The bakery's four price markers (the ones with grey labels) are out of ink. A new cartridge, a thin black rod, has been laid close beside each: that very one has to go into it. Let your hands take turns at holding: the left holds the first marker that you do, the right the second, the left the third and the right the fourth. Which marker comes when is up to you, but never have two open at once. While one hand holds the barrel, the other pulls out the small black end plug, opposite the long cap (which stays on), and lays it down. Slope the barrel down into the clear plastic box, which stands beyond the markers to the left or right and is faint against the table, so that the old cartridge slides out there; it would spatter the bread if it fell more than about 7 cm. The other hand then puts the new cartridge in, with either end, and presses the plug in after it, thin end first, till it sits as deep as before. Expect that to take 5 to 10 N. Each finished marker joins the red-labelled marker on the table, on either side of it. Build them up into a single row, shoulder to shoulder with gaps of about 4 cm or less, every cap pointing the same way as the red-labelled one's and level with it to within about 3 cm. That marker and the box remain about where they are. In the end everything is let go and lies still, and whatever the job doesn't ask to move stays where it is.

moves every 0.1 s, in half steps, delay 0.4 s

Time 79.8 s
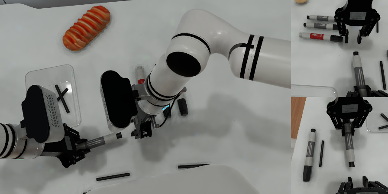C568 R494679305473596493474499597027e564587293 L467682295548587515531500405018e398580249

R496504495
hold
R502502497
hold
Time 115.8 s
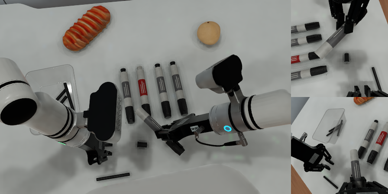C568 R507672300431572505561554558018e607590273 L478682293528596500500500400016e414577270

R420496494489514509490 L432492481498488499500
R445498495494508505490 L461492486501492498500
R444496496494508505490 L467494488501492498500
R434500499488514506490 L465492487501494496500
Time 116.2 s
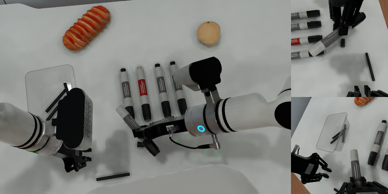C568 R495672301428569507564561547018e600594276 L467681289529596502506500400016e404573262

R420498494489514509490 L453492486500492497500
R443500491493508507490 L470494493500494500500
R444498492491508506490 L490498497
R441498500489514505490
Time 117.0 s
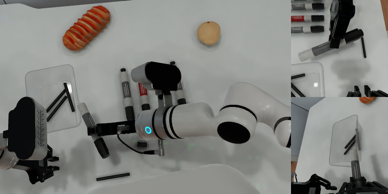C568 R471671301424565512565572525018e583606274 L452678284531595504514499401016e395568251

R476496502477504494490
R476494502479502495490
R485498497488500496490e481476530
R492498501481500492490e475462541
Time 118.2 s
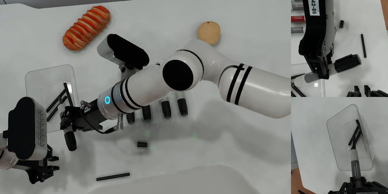C568 R458670303431572493573568492018e562598285 L452678284530595504514500401016e395568251

R496498499487500493490e455468507
R495498496492500497490
R494496501
hold
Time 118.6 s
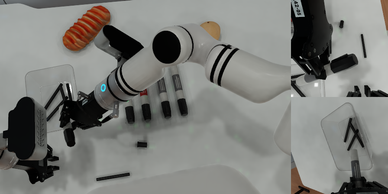C568 R458670303435574483576563484018e553594287 L452678284530595504514500401016e395568251

hold
hold
hold
R502494494505498504490
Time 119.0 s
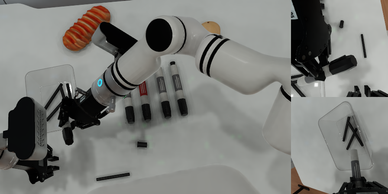C568 R458670303437575480578560481018e549591287 L452678284530595504514500401016e395568251

R505488489511498505490
R511488491515500506490
R511486495517502507490
R523486492523494506490
R538488488530486507490
R553498494530480502490
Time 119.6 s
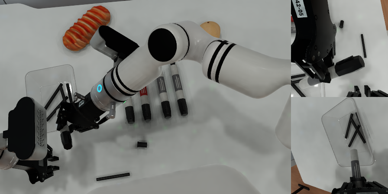C568 R458668301435574483576563484018e555592288 L452678284530595504514500401016e395568251

R563508501527474497490e554486507
R565512505525474496490
R564512504522474496490
R565514502524474495490
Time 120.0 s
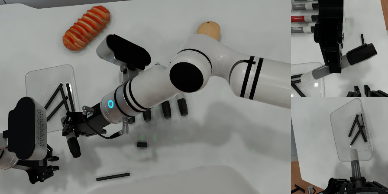C568 R462665298433573491574568501018e567593289 L452678284530595504514500401016e395568251

R566514501524476495490
R566514498525472496490
R566514501524474495490
R566514501524474495490
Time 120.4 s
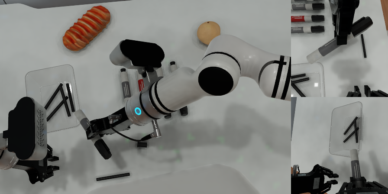C568 R475667297436577491572563530018e577591289 L452678284530595504514500401016e395568251

R566512501524474495490
R566514501524474495490
R566514501525474496490
R566514498524474495490
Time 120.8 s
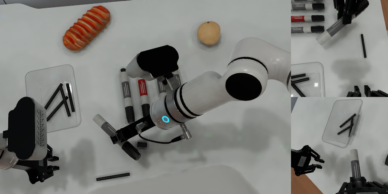C568 R486670297440579492566555551018e585589288 L452678284530595504514500401016e395568251

R566514498524474495490
R558512502521478495490 L527510490
R553514501518480496490 L553518481501498498500
R544512500517482497490e530498479 L566520476
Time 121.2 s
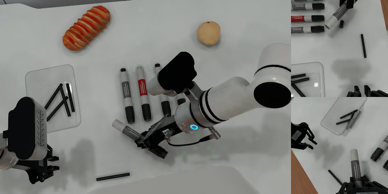C568 R500672296444583495552540576018e594586286 L452678284530595504514500401016e395568251

R547516497515482496490e530500475 L562520476501502496500
R548518495517480497490 L562520476
R543516499514486498490 L552518479
R541516498512486497490 L527510487
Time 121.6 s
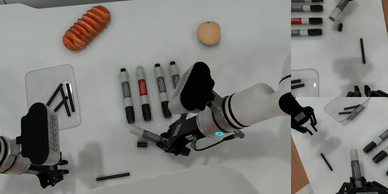C568 R510675296447585498538526589018e601584283 L458681282531595505517500401016e396571252

R538514498514484498490 L506502495
R537514497512488497490
R530510497510490497490 Le499510492
R522508496508490499490 Le499510492
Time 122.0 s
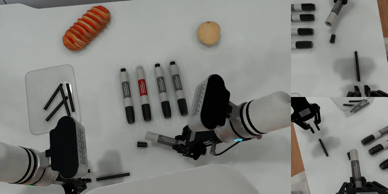C568 R519678296448586501526515596018e607583279 L469684279532594505516500401016e400578254

R518508498506494499490
R517508497504494498490
R517506497504494498490
R518506498506494499490
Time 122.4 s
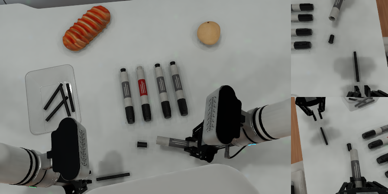C568 R525680295449586503516506599018e610582276 L469685278532595505516500401016e400579254

R518508498506494499490
R512506497
R506502499
hold
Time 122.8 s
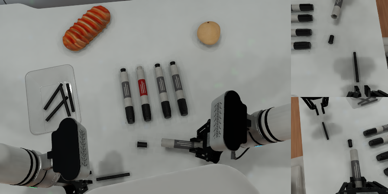C568 R528681295450586504511501599018e611581275 L469685278532595505516500401016e400580253

hold
hold
hold
L504504501
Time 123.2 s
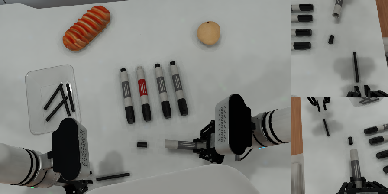C568 R529682295450586505509500600018e612581275 L469685278532595505516500401016e400580253

L509508501
L510510503
L509510501
L509510501
L509510501
L510510503
L509512501
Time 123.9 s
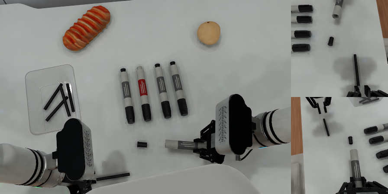C568 R529682295450587505509500600018e612581275 L472686278533594505516500401016e401582254

L504514501
L504514501
L504514501
L504514501
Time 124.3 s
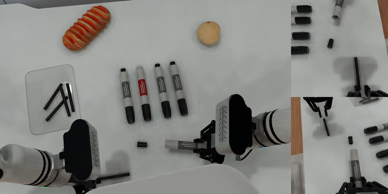C568 R529682295450587505509500600018e612581274 L474688278533594505516500401016e403584254

L503512500
L503508500
L500506500
L497506500e501510491
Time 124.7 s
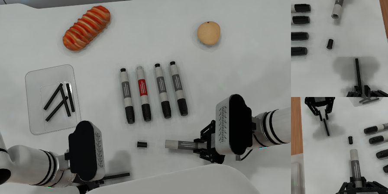C568 R529682295450587505509500600018e612581274 L475691279532594505516500401016e405586255

L498506499e500510490
L500504500
L500500500
L500500500
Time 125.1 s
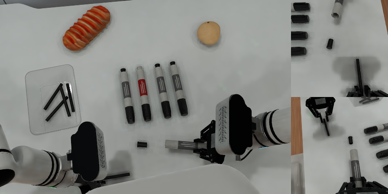C568 R529682295450587505509500600018e612581274 L476692279532594505516500401016e405587255

hold
hold
hold
L497502498500500500494
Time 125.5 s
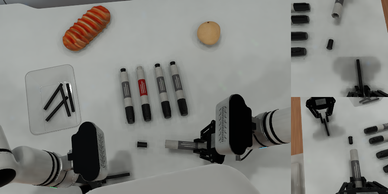C568 R529682295450587505509500600018e612581274 L476692279533594505516500401015e405589254

L495504496500500500494
L496504499500500500488
L496502502502500501492
L497500500500500500495
hold
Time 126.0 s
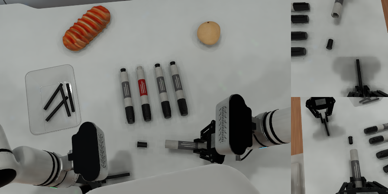C568 R529682295450587505509500600018e612581274 L476692279533594505516500401010e406589254

hold
L503474510
L508446516
L531448535501510498496
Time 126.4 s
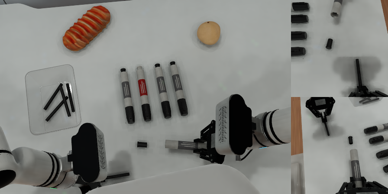C568 R529682295450587505509500600018e612581274 L476693278533594505515500401006e405588254

L543466546500518500496
L538478542502514501496
L536486539501514498496
L536492536500516500496
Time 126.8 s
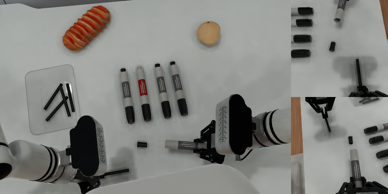C568 R529682295450587505509500600018e612581274 L477687281532595504514500401006e406585257

L535492537500510500496
L530494527500510500496
L516498516500506500496
L515496513498506499496
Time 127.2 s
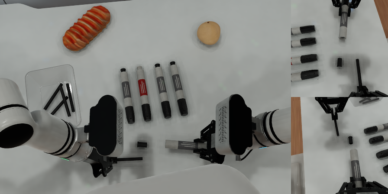C568 R529682295450587505509500600018e612581274 L484683289532595501502500400006e412583266

L515496513498506499496
L517496514501504498496
L513498509500504500496
L513496509498504499496
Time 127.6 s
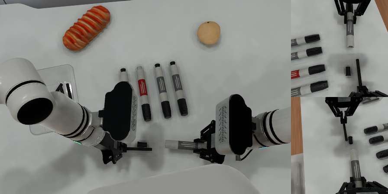C568 R529682295450587505509500600018e612581274 L489682294532595499496500400006e418583271

L515496511500504497496
L513496512501504498496
L511496505
L508498503
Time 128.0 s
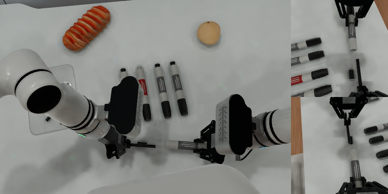C568 R529682295450587505509500600018e612581274 L491682296532595498493500400006e421583273

L503498500
L503498500
L504498498
L504498498
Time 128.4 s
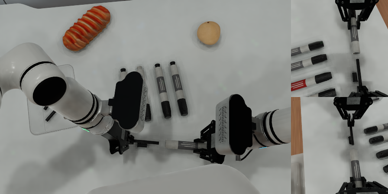C568 R529682295450587505509500600018e612581274 L492682298532595498491501400006e423583274

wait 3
L512502501
L522506501
L528506498
L528504498
L537502497
L544502497
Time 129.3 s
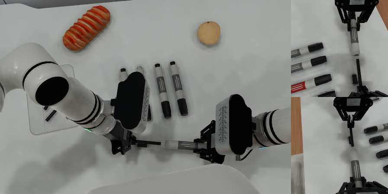C568 R529682295450587505509500600018e612581274 L494682298533594497490500400006e424583274

L550502496
L552502496
L530502497502500501514
L507500500502500501510
